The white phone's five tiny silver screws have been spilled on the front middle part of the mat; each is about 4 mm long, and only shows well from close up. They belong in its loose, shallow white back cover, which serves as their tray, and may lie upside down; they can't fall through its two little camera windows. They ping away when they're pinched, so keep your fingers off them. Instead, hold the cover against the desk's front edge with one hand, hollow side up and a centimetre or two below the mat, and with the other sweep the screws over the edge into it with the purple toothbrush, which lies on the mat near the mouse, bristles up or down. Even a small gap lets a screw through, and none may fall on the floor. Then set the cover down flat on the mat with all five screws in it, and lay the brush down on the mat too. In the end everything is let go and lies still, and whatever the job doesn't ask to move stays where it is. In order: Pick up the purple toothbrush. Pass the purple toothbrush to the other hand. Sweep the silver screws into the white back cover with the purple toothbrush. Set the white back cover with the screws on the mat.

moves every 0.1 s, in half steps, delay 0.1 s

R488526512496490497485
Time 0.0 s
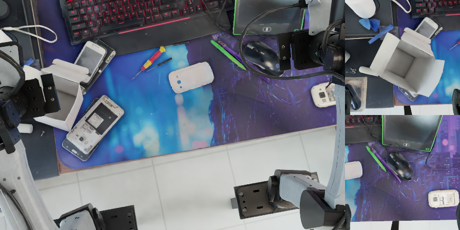C577 R562708337493588546598499518098 L428707312494588547599498516098

R476550522494480497485
R467564531493472495492
R460568532491466494484
R458568534493464495484
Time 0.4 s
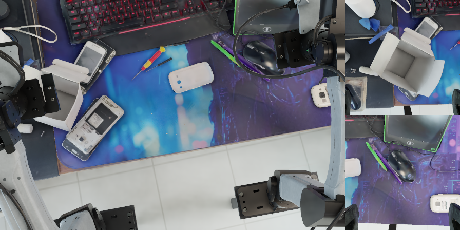C577 R559716340491590542597498525080 L428707312494588547599498516098

R456568531492464497492
R454568531492462497484
R452568531492462499484
R452566531492462499492
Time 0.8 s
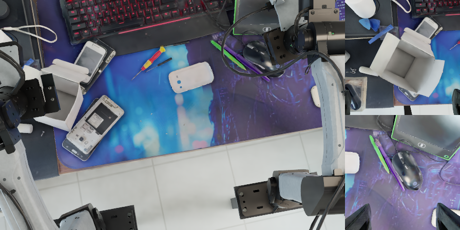C577 R554728346488593535592496540057 L428707312494588547599498516098

R452568531492460499484
R450568530492460499485
R453568529492460499493
R453570529492460499484
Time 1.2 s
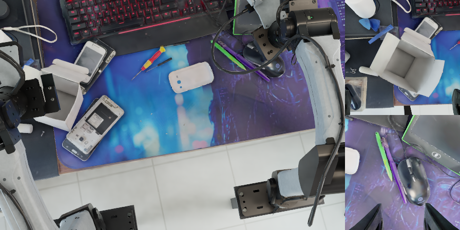C577 R548740352485595528583497555039 L428707312494588547599498516098

R452570531492460499484
R451568528492462501492
R456572523494466501492
R462566522498472502492
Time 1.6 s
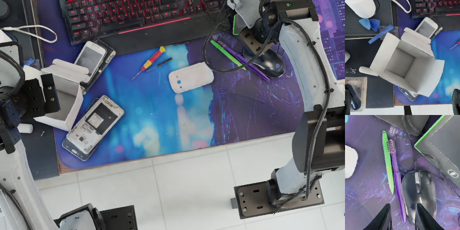C577 R543753357484597519573499568022 L428707312494588547599498516098

R467560515495476503500
R475542506495482503500
R479536503497486504500
R482530501501490504500
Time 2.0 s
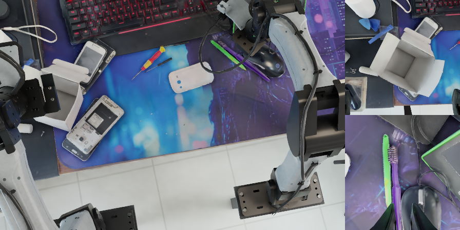C577 R540762359484597516567499574017 L428707312494588547599498516098

R482534499499492506500
R485532495499494506500
R484528497499494506500
R484522497499494506500
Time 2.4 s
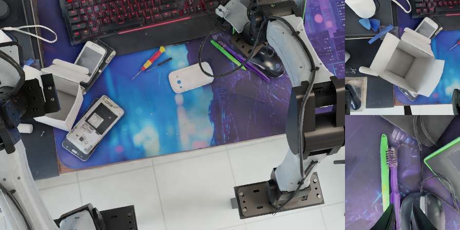C577 R540767359483597516566499575017 L428707312494588547599498516098

R484520499499494506500
R484522499499494504500
R484522499499494504500
R486516498499494504500
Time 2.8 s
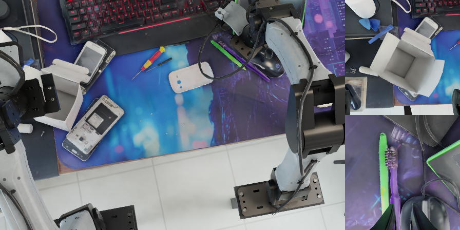C577 R540770359483597516566499575017 L428707312494588547599498516098

R486510498499494504500
R486506500499494504500
R486504502499494504500
R486504502499494504500
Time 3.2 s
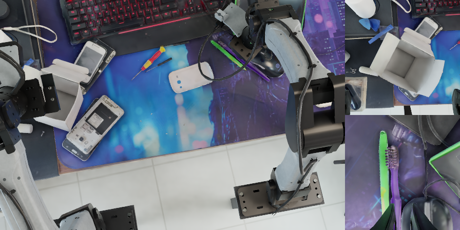C577 R540771359483597516565499576017 L428707312494588547599498516098

R486502502501496504500
R489498502
R494498501
hold
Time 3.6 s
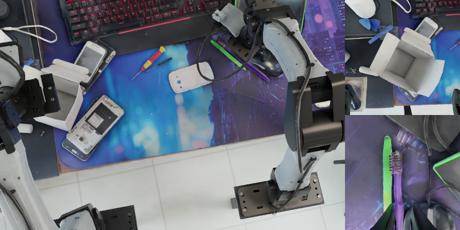C577 R538771359481597516564500577017 L428707312494588547599498516098

hold
hold
hold
R500510498
R500516498
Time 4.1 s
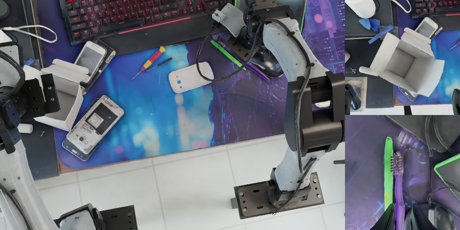C577 R538771359481597516564500577017 L428707312494588547599498516098

R503522496
R503516496
R501518494
R503520496
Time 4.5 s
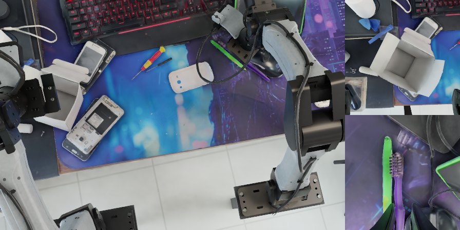C577 R538773359481597516564500577017 L428707312494588547599498516098

R503522496
R501524494
R501518494
R503512496
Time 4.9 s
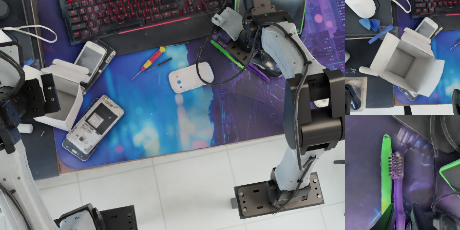C577 R538776359481597516564500577017 L428707312494588547599498516098

R502508498
R502506498
R500506498
R502506498
R502506498
R502504498
hold
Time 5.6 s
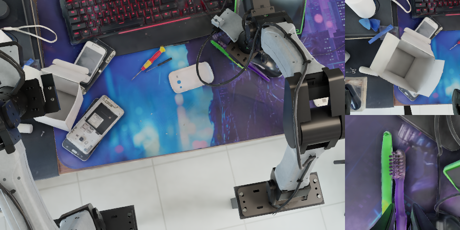C577 R538777358481597516564500577017 L428707312494588547599498516098

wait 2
R500506500
R500510500
R500516498
R500516498
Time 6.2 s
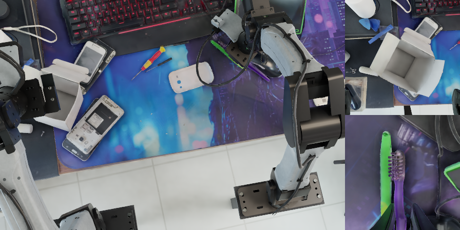C577 R538778359481597516564500577017 L428707312494588547599498516098

R500512498
R500504500
R500502498
hold
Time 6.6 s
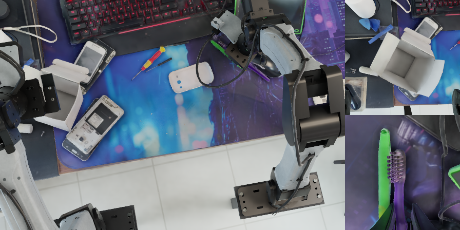C577 R538780359481597516564500577017 L428707312494588547599498516098

hold
R500500500498500500483
R500500500498500500483
R500500500500500500491
R500500500500500500491
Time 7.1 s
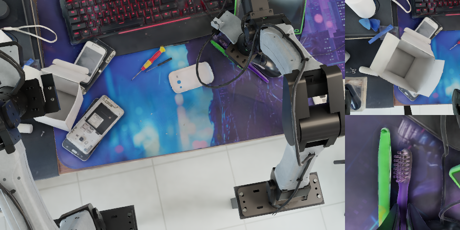C577 R538780358481597516564500577009 L428707312494588547599498516098

R500500500500500500491
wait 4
R500474500 L519506523500506490495
R500448500 L539510545498510477495
R499440506 L543510549498510475500
R494428521518496503491 L552504557503512470495
